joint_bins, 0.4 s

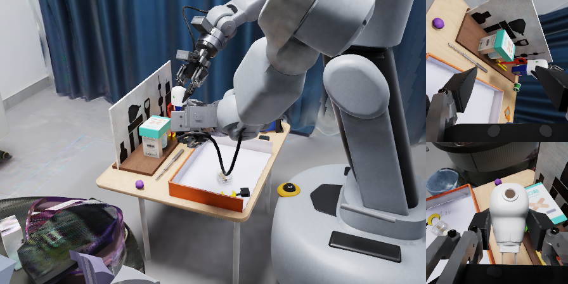R joints -18 52 -46 76 43 -10 -32, 481 19 186, 17 78 -60, 94 -32 -14, 39. L joints 44 -14 48 -107 -127 -16 15, 380 215 216, 71 -52 -47, 19 -50 84, 72. Camera -54 1102 756, 32 -80 -51, -93 -36 -1

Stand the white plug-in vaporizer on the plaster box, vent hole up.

146 149 119 99 113 134 105 0 128 140 126 140 122 140 140 188
